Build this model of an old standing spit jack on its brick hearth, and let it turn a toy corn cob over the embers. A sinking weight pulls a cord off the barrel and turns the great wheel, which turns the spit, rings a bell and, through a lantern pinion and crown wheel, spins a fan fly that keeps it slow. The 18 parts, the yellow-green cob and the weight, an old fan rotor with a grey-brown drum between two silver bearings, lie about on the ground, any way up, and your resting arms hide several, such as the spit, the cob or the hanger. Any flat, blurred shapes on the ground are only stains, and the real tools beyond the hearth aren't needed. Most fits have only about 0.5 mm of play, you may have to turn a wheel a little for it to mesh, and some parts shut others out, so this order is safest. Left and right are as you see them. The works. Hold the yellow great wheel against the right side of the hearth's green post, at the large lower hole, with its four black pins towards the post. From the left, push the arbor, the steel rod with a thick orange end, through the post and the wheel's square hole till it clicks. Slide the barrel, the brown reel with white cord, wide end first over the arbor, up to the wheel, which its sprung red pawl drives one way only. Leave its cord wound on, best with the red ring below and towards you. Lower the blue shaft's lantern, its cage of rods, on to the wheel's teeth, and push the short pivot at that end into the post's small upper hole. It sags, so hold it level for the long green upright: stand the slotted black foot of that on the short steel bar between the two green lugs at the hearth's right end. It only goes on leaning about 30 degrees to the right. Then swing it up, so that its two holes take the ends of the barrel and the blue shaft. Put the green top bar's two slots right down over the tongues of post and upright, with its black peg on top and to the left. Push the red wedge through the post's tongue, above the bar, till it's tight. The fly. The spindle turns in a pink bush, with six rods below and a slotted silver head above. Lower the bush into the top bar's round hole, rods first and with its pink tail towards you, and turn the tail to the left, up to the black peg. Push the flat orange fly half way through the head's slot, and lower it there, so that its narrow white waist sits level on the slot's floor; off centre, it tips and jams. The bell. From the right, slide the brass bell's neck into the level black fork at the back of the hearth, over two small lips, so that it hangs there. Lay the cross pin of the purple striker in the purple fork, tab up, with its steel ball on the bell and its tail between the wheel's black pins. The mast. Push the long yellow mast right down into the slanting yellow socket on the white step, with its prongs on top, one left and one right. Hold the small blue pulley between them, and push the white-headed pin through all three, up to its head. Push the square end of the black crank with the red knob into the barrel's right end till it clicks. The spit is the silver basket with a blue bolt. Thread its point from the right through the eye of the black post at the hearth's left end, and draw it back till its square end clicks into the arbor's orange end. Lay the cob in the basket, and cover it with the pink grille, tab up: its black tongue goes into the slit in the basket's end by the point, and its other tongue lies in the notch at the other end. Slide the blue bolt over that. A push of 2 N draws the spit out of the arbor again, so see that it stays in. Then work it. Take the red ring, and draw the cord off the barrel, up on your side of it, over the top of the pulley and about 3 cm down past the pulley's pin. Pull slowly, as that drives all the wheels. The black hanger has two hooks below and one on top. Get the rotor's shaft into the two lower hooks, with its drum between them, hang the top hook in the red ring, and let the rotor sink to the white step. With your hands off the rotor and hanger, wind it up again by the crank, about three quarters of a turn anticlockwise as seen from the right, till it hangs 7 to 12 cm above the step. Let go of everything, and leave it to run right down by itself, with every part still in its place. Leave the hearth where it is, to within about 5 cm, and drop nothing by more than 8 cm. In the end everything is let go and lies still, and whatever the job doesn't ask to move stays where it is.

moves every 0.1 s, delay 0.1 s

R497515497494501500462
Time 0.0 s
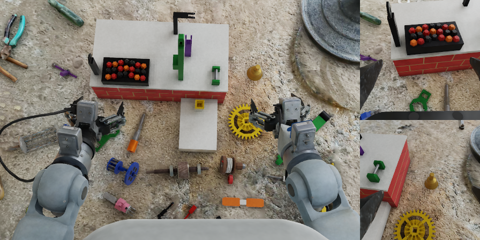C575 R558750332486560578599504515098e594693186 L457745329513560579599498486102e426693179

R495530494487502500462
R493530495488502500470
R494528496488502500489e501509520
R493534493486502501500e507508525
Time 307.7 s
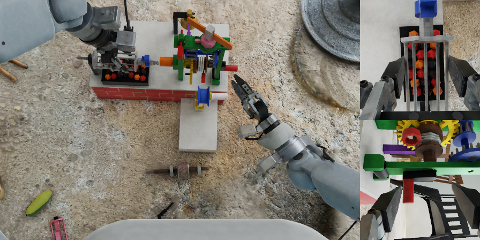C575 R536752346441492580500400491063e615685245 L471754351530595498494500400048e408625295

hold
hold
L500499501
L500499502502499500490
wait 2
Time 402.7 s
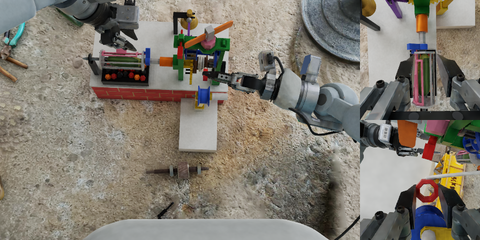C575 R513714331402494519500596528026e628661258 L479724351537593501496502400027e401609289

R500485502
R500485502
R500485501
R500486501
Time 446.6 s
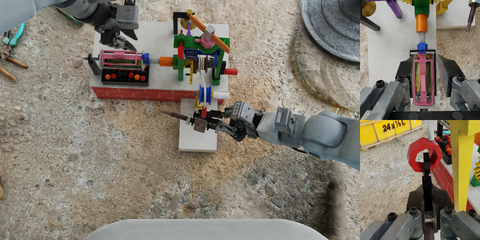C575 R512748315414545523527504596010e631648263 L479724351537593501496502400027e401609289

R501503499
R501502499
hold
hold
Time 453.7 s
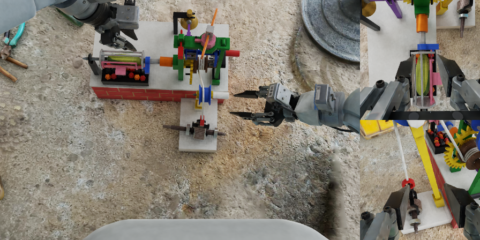C575 R533740323417554515520504598044e637637258 L479724351537593501496502400027e401609289

R511501538500496494500
R511502537499495494500e488507521
R511502536499496494500e488508520
R512502537500497494500
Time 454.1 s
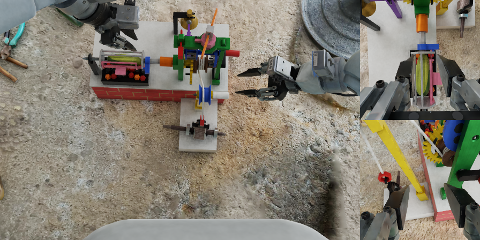C575 R537741338422562508513504599044e631639268 L479724351537593501496502400027e401609289

R512504535500496494500
R511501535500496494500
R508500523500498496500
R507500519500499497500
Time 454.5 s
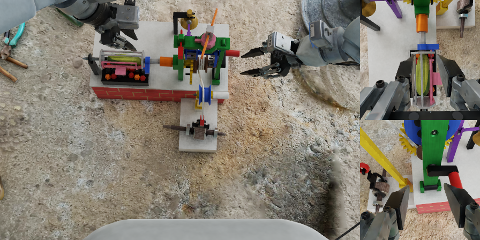C575 R540742349426567504509503600044e626640275 L479724351537593501496502400027e401609289

R506502516499498497500
R505501517500498497500
R506501514
R505501511500499498500
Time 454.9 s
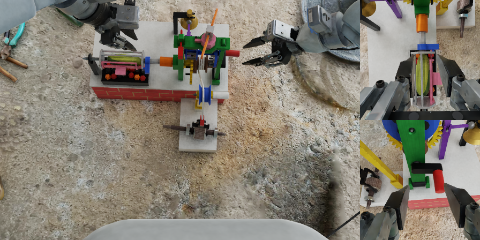C575 R542743355429570502507504600044e622640280 L479724351537593501496502400027e401609289

R503500509
R502500508500498499500
R503501507
R503500508500499499500
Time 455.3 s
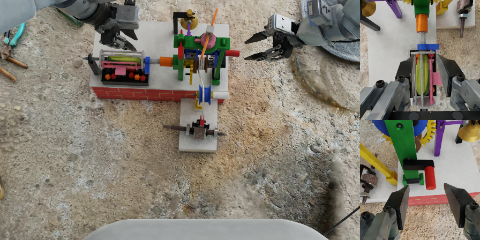C575 R542743357430571501505504600044e619641282 L479724351537593501496502400027e401609289

R502499506
R501499504
hold
hold
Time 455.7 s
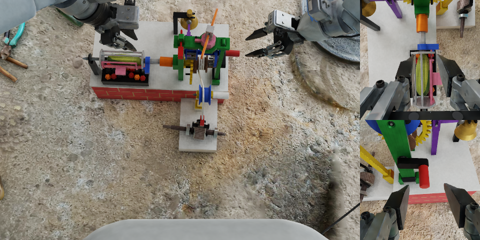C575 R543743359430572501505504600044e618641284 L479724351537593501496502400027e401609289

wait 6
R494509499500500499495
R489515499500499499495
R489517498500499500493
R493514499500500500493
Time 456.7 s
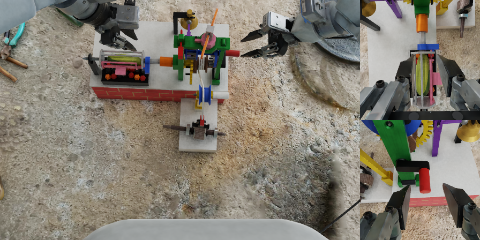C575 R539747359430571500503503600038e615643285 L479724351537593501496502400027e401609289

R495512500499501499493
R494509500500500499494
R497506500
R499506499
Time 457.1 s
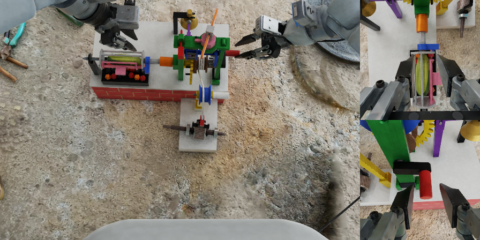C575 R537749359430572500504504600032e614645286 L479724351537593501496502400027e401609289

R497507500
R496508500
R496508500
R497506500
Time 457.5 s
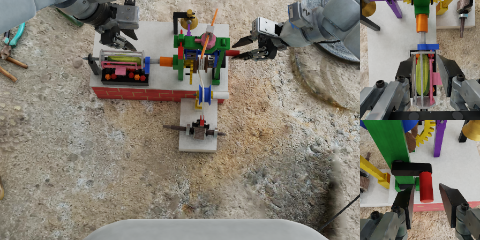C575 R535752359430572500504503600032e612646287 L479724351537593501496502400027e401609289

R499504499
R501503499
R502502499500500500495
R502502499500500500495
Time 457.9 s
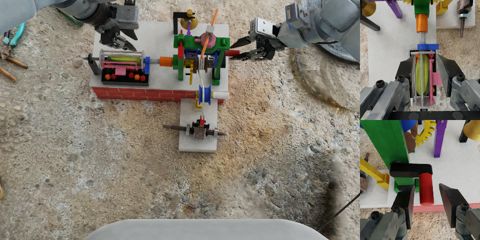C575 R534752359430572500503503600030e612646287 L479724351537593501496502400027e401609289

R501501500500500500493
R501501500500500500493
R500501500499500500493
R500501499499500500493
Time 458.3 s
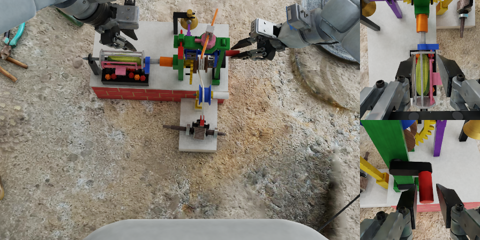C575 R535753359430571500503504600023e612647287 L479724351537593501496502400027e401609289

R500500500500500500493
R501500500500501500493
R501500500500501500493
R500500499500500499493
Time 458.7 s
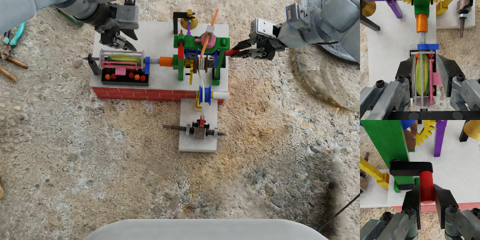C575 R535753359430571500504504600016e612647287 L479724351537593501496502400027e401609289

R500500500500500499495
R500500500500500500495
R500499500500500500506
hold
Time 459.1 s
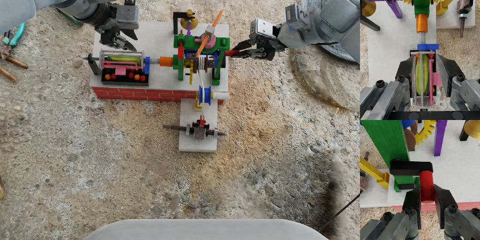C575 R535753359430572500504504600016e612646287 L479724351537593501496502400027e401609289

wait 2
R500496500
R500492501
R500490500
R500489499
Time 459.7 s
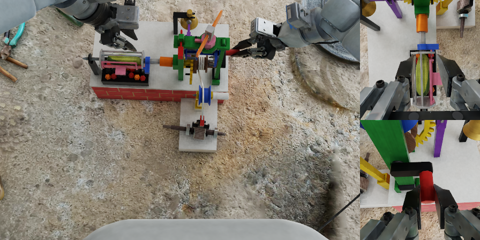C575 R535751359430572500504504600016e613645287 L479724351537593501496502400027e401609289

R499489498
R499488498
R499488497
R498489495
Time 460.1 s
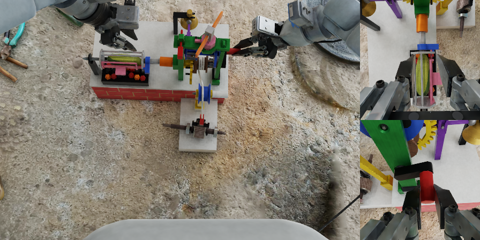C575 R535747358431572500504504600016e615643286 L479724351537593501496502400027e401609289

R498490494
R498490493
R498491492
R498492491
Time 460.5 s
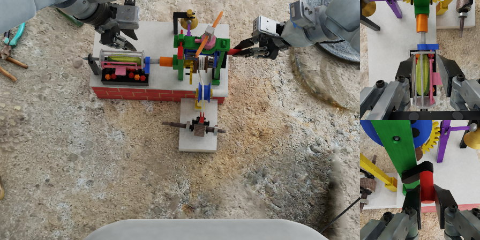C575 R535744356431572501505504600016e618641284 L479724351537593501496502400027e401609289

R498494490
R498495489
R497496489
R497497488
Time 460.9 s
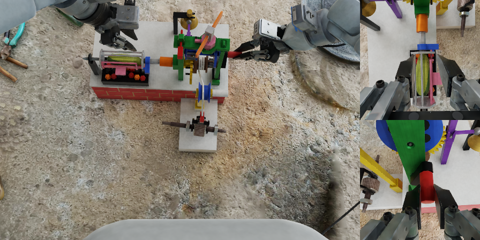C575 R535743353431572501505503600016e621639282 L479724351537593501496502400027e401609289

R497499487
R497500486
R497501486
R497503485
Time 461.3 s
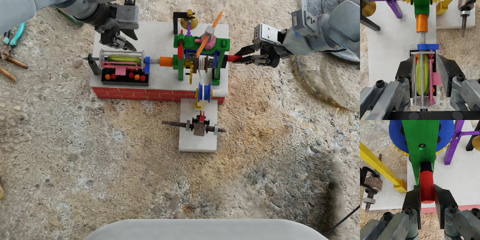C575 R535742349430572502505503600016e623639279 L479724351537593501496502400027e401609289

R497505486
R497506485
R497508484e503507493
R497510483e503508494
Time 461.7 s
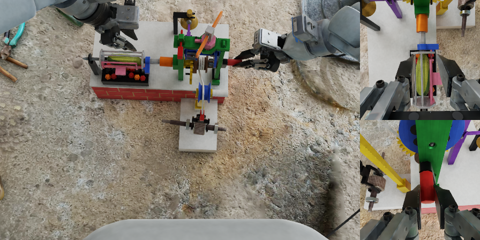C575 R534743347430572502505502600016e624639278 L479724351537593501496502400027e401609289

R497512485
R497513486
R497515486
R497518485
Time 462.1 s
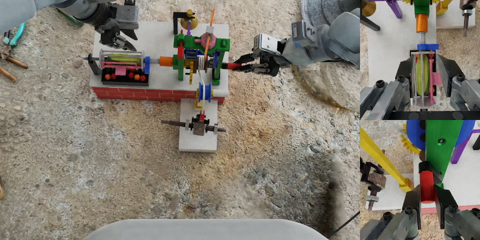C575 R534745345430571503505502600016e625640276 L479724351537593501496502400027e401609289

R498518486
R498519487
R498518490
R498517493
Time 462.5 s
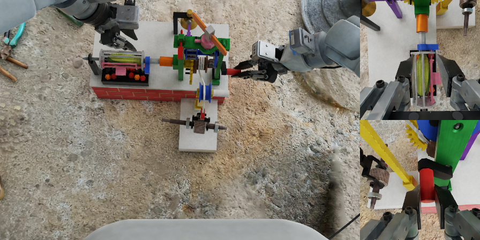C575 R534749342430571501504503600016e624642277 L479724351537593501496502400027e401609289

R499515497
R499514500
R499513502
R499512504
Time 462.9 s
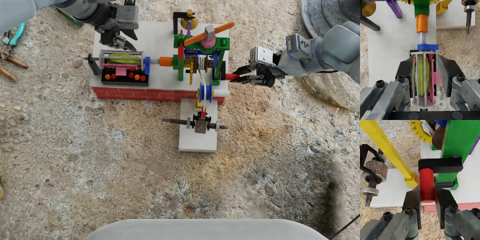C575 R534755342430572500504504600016e622645278 L479724351537593501496502400027e401609289

R500510506
R500509508
R500508509
R500507511
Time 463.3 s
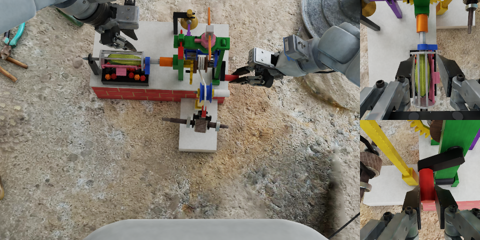C575 R534758343431572499503504600016e620647280 L479724351537593501496502400027e401609289

R500505512
R500504513
R500502514
R500501515
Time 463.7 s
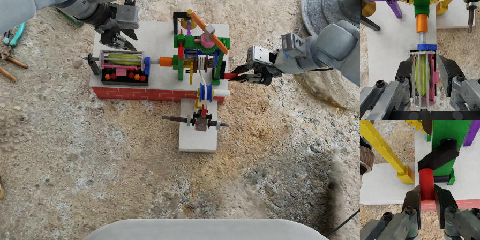C575 R534760345431572498503505600016e617649282 L479724351537593501496502400027e401609289

R500499512
R500497512
R500497513
R500497514
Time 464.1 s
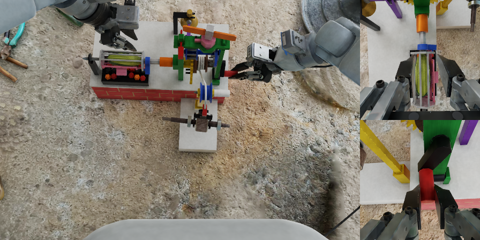C575 R534761348431572498503505600016e615650283 L479724351537593501496502400027e401609289

R500496515
R500495515
R500494515
R499494512
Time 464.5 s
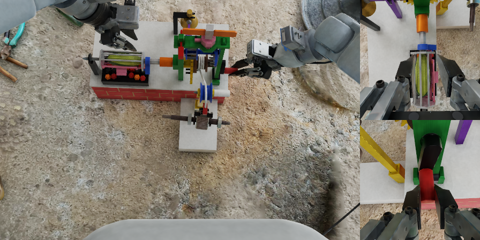C575 R534761350431572498502505600016e614650284 L479724351537593501496502400027e401609289

R499494510e500503498
R499494510e501503498
R499494509
R499494509
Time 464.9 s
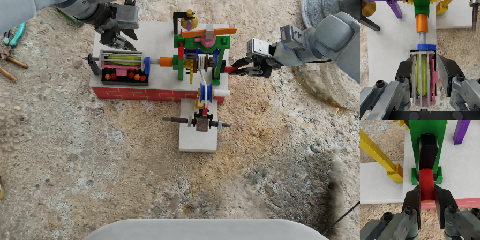C575 R534761350431572498502505600016e614651284 L479724351537593501496502400027e401609289

R499494509
R499494509
R499494509
R499494509
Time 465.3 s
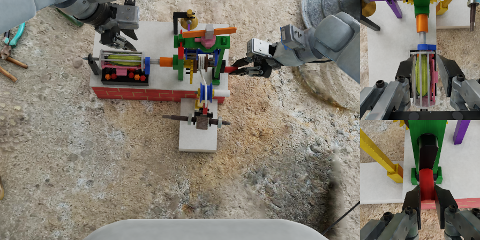C575 R534761350431572498503505600016e614651284 L479724351537593501496502400027e401609289

R499494509
R499494509
R499494509
R499494509
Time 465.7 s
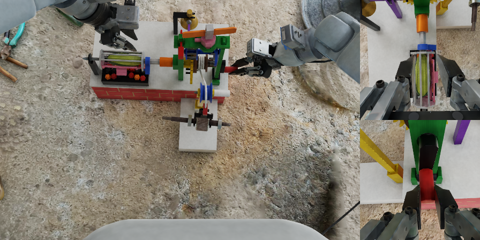C575 R534761350431572498503505600016e614651284 L479724351537593501496502400027e401609289

R499494509
R499494509
R499494509
R499494509
R500497504501501500524
R500499500500500500524
R512494499500500500540
R525489500500500500540
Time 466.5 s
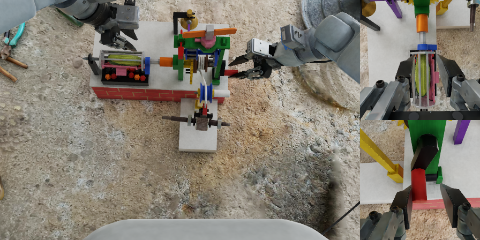C575 R535761349431572497502506600044e615650283 L479724351537593501496502400027e401609289

R532487502501501499531
R525489502501500500515
R518490500500500500505
R510494501
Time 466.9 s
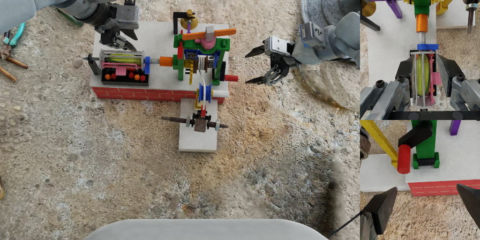C575 R545757349431573498503505600074e619648280 L479724351537593501496502400027e401609289

R509494502
R508495500
R510495501
R509495501
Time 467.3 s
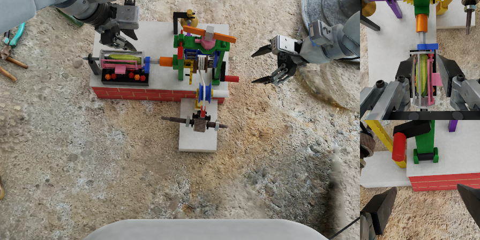C575 R550755349432573498503506600074e620647279 L479724351537593501496502400027e401609289

R508495502
R507495502
R507495502
R507496502
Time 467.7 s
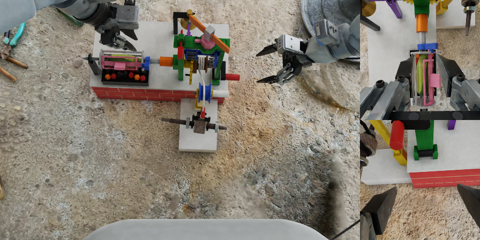C575 R552754349432573498503506600074e621646278 L479724351537593501496502400027e401609289

R504497502e502503496
R502498502
hold
hold
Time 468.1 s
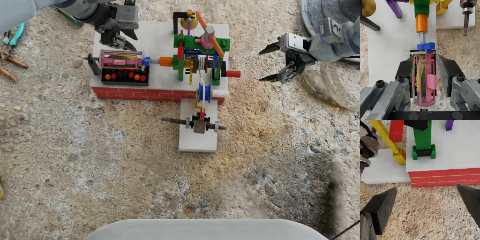C575 R553753350431573498503505600074e622647278 L479724351537593501496502400027e401609289

hold
hold
hold
hold
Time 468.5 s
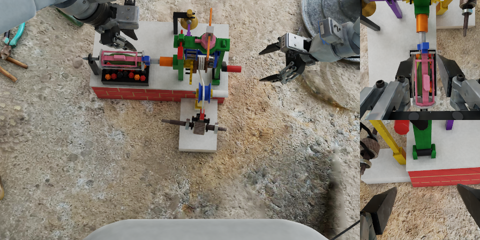C575 R553754350431573498503505600074e622647278 L479724351537593501496502400027e401609289

hold
hold
hold
hold
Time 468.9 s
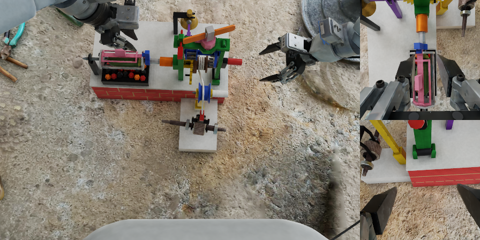C575 R553754350431573498503505600074e622647278 L479724351537593501496502400027e401609289

hold
hold
hold
hold
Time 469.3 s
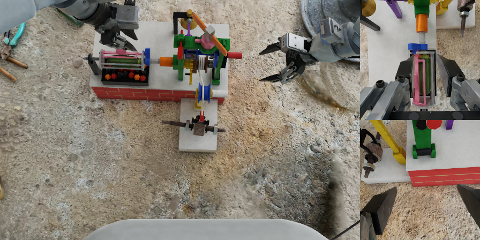C575 R553754350431573498503505600074e622647278 L479724351537593501496502400027e401609289

hold
hold
hold
hold
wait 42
done
